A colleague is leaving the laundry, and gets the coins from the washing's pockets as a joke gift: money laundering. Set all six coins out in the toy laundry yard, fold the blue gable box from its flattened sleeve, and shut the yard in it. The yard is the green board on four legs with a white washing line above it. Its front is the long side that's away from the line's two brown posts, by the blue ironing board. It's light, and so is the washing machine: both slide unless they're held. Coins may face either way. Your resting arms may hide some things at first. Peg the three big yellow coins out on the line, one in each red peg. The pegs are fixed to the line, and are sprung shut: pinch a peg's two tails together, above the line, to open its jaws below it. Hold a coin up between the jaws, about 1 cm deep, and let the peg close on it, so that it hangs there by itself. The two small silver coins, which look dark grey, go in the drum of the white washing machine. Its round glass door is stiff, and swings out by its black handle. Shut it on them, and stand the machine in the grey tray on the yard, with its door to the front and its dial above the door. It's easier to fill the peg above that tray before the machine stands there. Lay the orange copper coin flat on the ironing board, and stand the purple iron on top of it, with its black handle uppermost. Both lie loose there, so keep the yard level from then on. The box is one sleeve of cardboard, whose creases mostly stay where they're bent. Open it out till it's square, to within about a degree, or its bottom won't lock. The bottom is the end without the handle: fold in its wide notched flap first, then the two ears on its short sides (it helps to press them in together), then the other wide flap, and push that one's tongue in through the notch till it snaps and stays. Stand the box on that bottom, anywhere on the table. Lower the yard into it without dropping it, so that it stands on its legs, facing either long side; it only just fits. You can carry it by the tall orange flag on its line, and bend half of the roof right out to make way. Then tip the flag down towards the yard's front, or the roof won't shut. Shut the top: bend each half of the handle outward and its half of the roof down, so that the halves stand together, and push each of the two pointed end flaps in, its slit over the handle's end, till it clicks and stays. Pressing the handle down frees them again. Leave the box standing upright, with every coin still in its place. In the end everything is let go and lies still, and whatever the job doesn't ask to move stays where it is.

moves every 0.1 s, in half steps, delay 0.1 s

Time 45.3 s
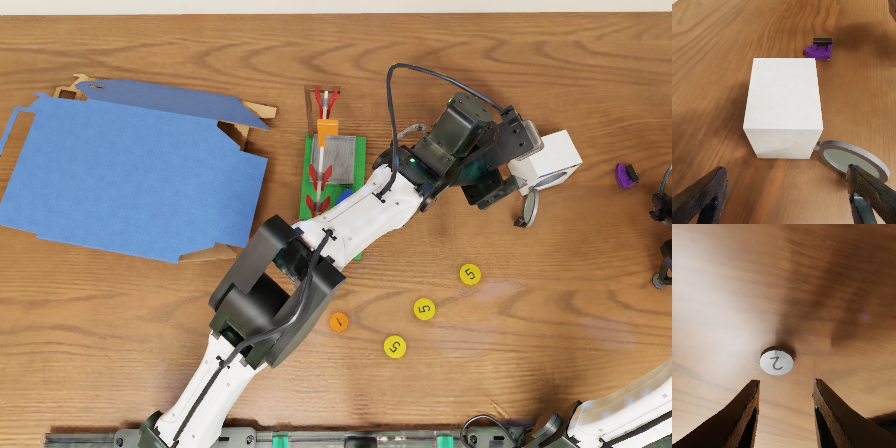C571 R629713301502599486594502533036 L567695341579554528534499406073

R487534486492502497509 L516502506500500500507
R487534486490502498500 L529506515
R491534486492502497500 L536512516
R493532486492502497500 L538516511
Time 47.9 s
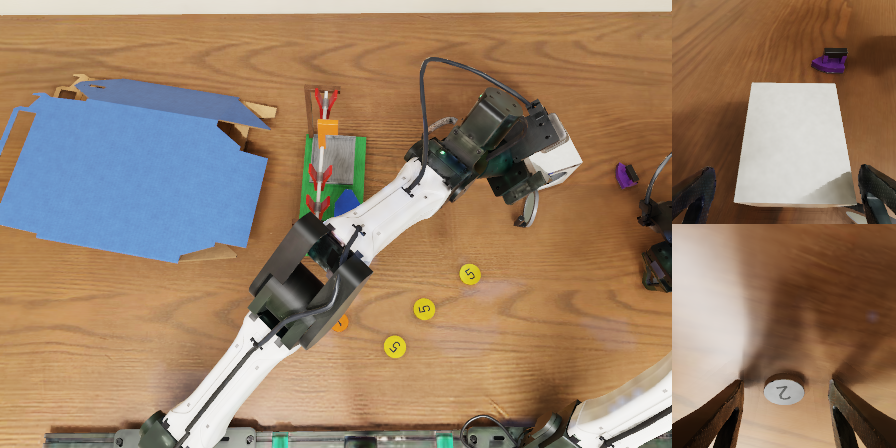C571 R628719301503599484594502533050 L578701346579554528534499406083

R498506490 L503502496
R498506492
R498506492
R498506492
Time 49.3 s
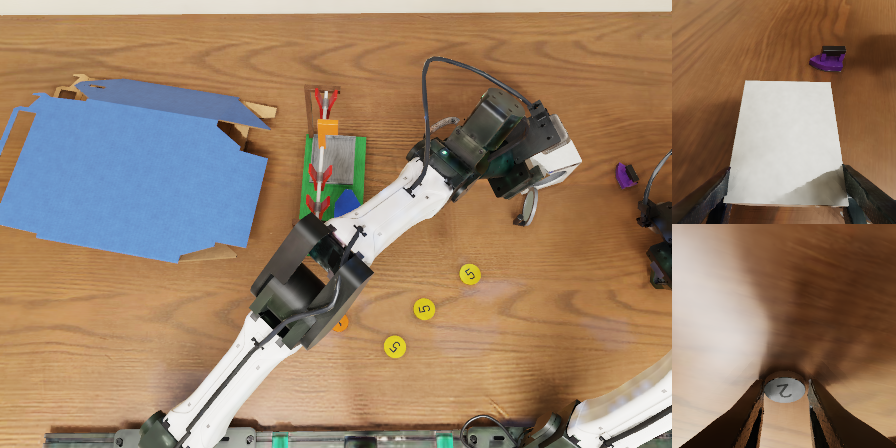C571 R628719300506598483594500533025 L578701346579555528534499406060

R495506494500500504488 L500498500499502498494
R493506494500500504488 L500498500499502498494
R493506494500500504494 L500498500499502498494
R495506494500500504494 L500498500499502498504
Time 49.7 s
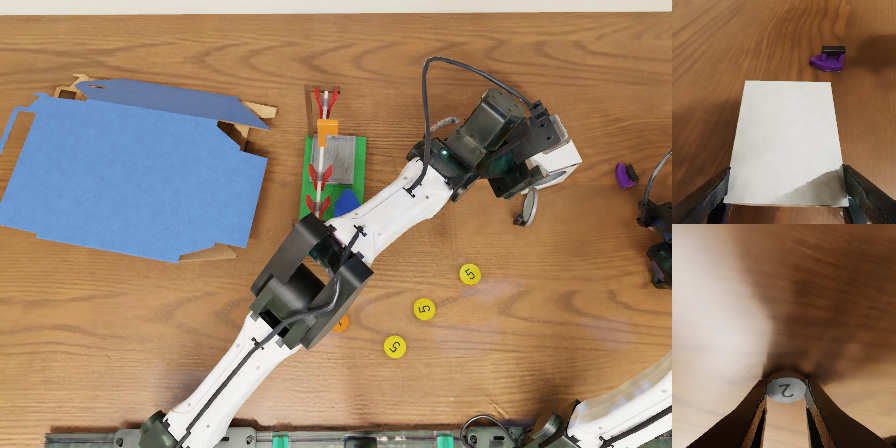C571 R628719300506598483594500533023 L578701346579555528534499406060

R495506494500500504494
R495506494499500503504
R495506494
R495506494
R493506494
R493506494
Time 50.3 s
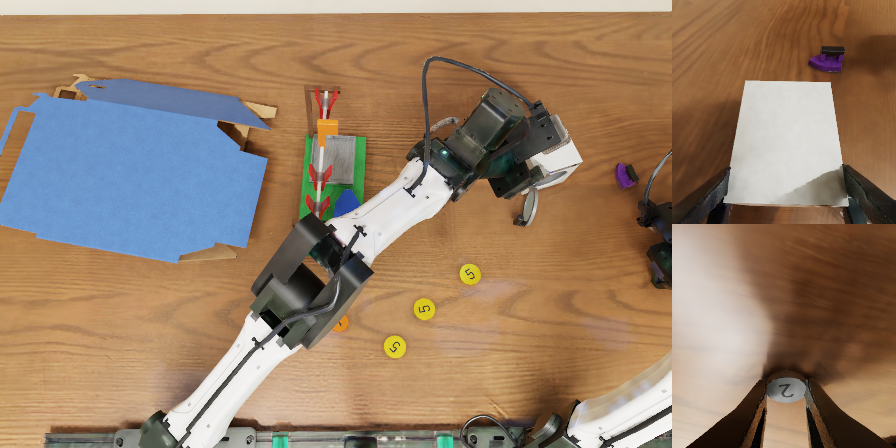C571 R628719300506598483594500533023 L579701346579555527533498406060

R493476494
R493446494
R497418499
R506392522514502498500
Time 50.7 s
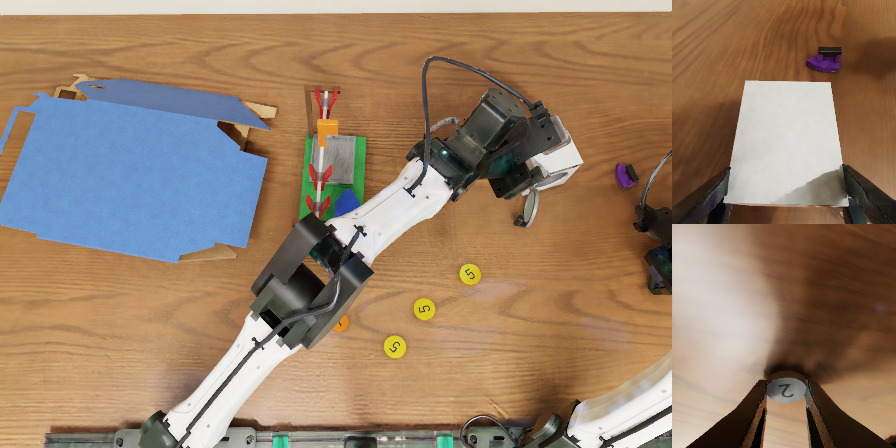C571 R626718297502597478594506533023 L579701345580555526533498405060

R508376536526502494500
R501384535529502495500
R481410540539502504500
R465430543547502511500
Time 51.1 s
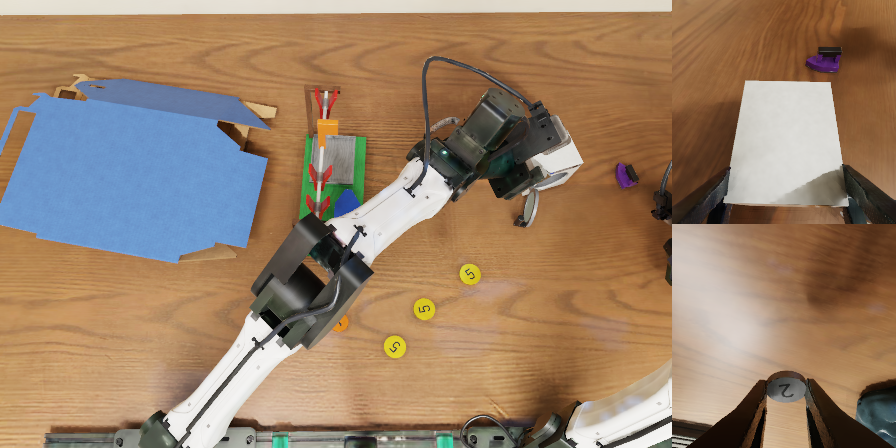C571 R626704298503598482594503533023 L579701345580555526533498405060

R450450544552500515500
R440466542555500518500
R435476540554498521500
R432476539553498523500
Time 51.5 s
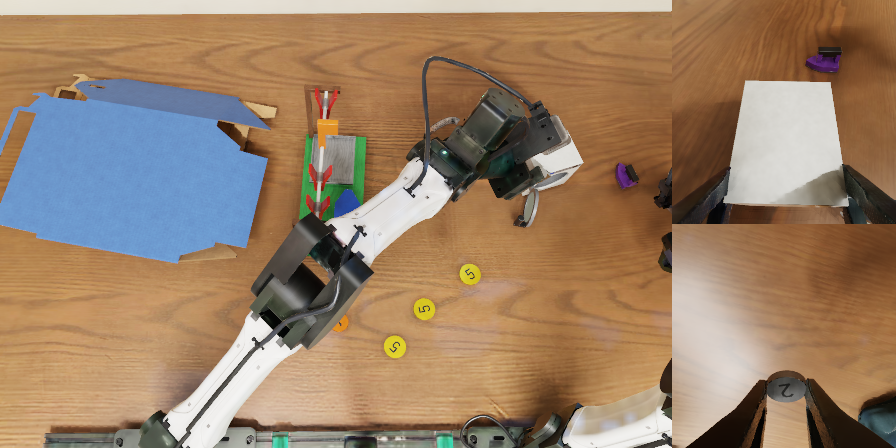C571 R620699303499600505595500532023 L579701345580555526533498405060

R431474541553498523500
R431474541554500525500
R429472542554500525500
R427470541554498525500
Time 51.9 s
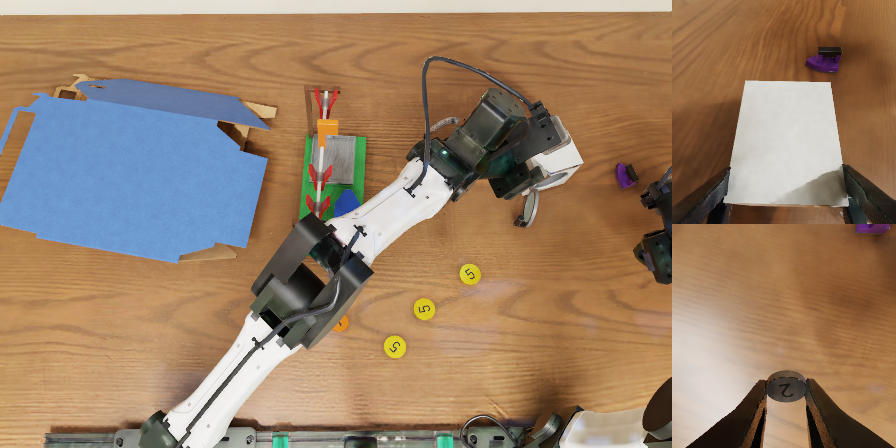C571 R612700308491595529595499532023 L579701345580555526533498405060

R427470541554498525500
R426470540554496525500
R426474540552496526500
R426478540550496527500
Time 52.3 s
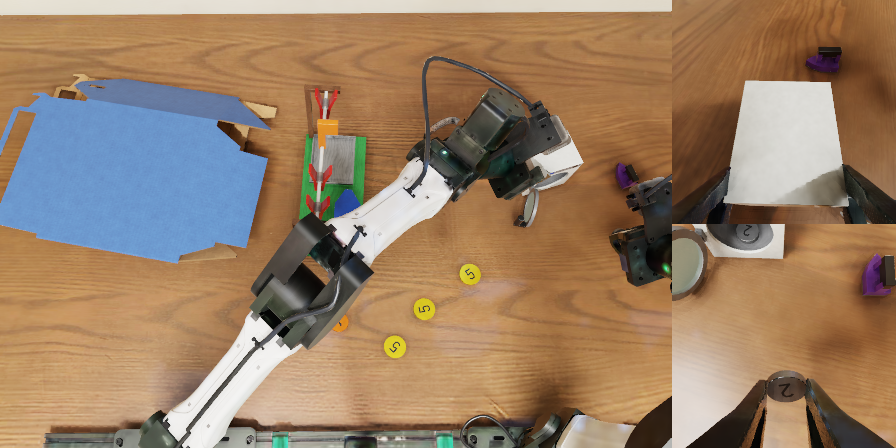C571 R604700314485584553595497531023 L579701345580555526533498405060

R429490542549496530500
R434500542548496531500
R442512541539494530500
R447524534528494531500
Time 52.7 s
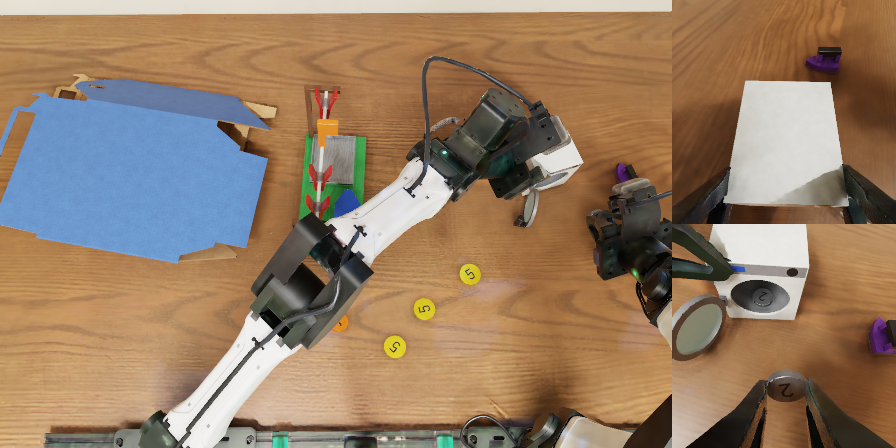C571 R597701322481564575595492531023 L579701345580555526533498405060

R455528526520494528500
R462518518516494524500
R468508517509494518500
R474502519507494514500
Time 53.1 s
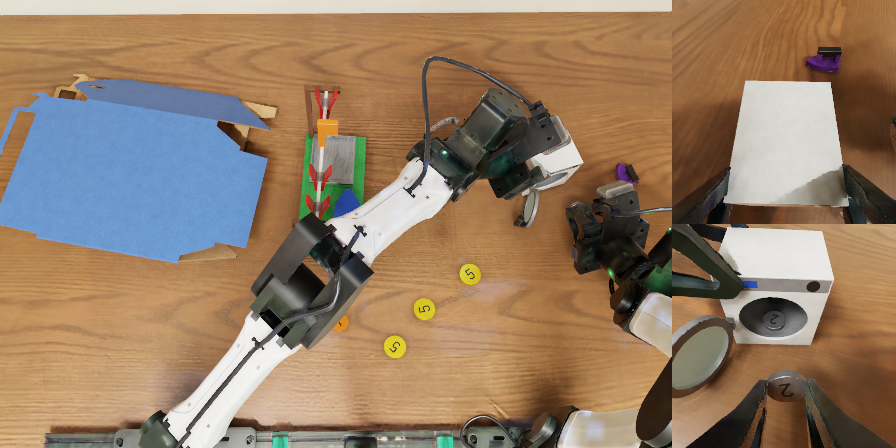C571 R592707327476552582595497530023 L579701345580555526533498405060

R479496521505494511500
R483496519504496509500
R485490520505496506500
R487488524506496504500
